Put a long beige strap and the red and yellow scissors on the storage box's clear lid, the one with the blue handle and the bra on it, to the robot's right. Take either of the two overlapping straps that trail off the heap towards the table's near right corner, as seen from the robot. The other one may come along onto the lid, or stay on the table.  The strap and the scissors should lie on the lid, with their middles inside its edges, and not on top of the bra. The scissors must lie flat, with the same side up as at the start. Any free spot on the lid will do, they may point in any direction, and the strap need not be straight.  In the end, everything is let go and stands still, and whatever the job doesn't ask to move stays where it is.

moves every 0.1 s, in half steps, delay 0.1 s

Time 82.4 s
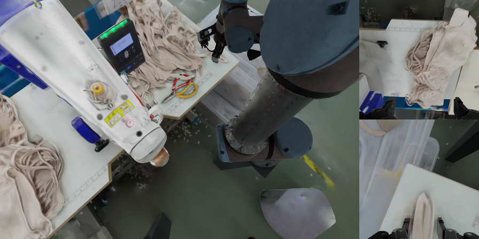C573 R542688378500600500457500410043 L395586233467587535429501429088

R498494504500500500488
R499498501500500500485
R499498501500500500488
R499498501500500500484
R499498501500500500487
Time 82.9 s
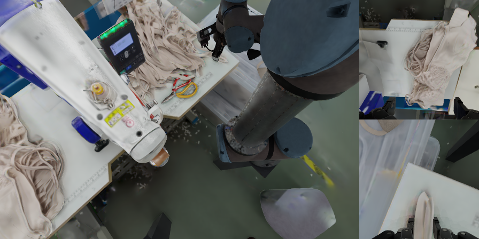C573 R542687379500600500458500409029 L395586233467587535429501429088

R499500501500500500479
R499500501500500500483
R499500501500500500478
R499500501500500500482
R499502501500500500484
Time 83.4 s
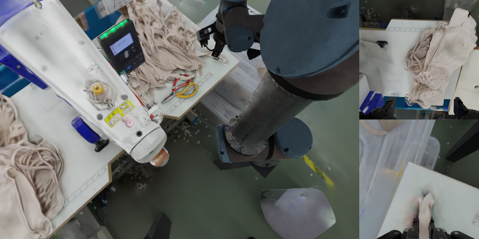C573 R541687379500600500458500409016 L395586233467587535429501429088

R499502501500500500484
R507458513500500500484
R515414524
R532378542500510500490
R547354558500520500490
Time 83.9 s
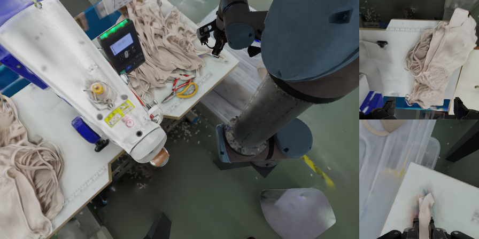C573 R542683380500600500457500409016 L395586233467587535429501429088

R562348571500534500490
R551382556500530500490
R558384564500536500490
R563384567501540501490
R570374577501546501490
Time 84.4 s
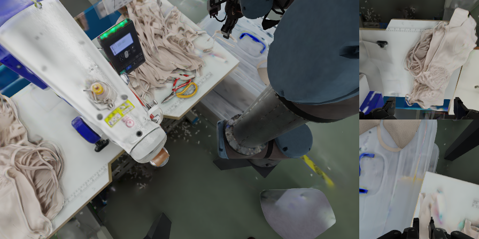C573 R549664389500600500445500416016 L395586233467587535429501429088

R556400562501536501490
R541428543501526501490
R523458525500514500490
R511478512500508500490
R506488506
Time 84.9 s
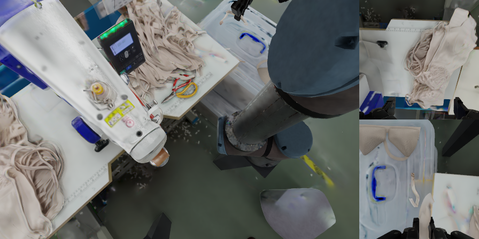C573 R557651398500600500432500426016 L395586233467587535429501429088

R503494503
hold
hold
hold
hold
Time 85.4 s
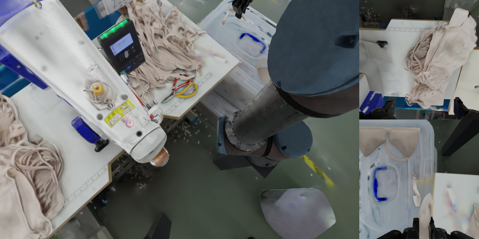C573 R557649398500600500431500428016 L395586233467587535429501429088

hold
hold
hold
hold
hold
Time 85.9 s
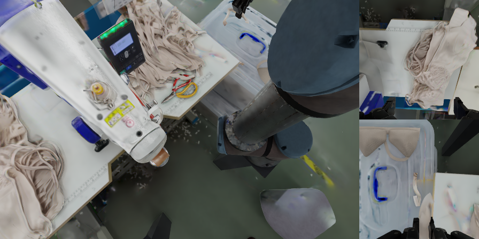C573 R557649398500600500431500428016 L395586233467587535429501429088

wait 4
R505514509
R525552529
R551610556500502500490
R582674577500506500490
R607728586500508500490
R589690567500506500490
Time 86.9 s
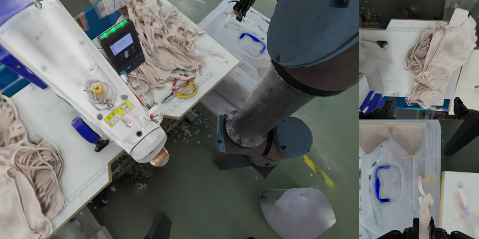C573 R562661404500600500431500428016 L395586233467587535429501429088

R596710555500506500490
R597712538500506500490
R594708523
R579674513
R555622506
